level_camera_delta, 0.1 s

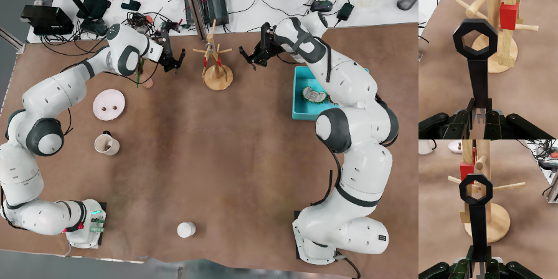R 44 1077 690, -73 68 4, 5 0 100, 18. L -303 1055 681, 44 89 12, 22 2 -97, 17. Camera 1247, -13 95 28, 99 14 0

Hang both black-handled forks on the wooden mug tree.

R494487503499500505483 L502503517498500499483
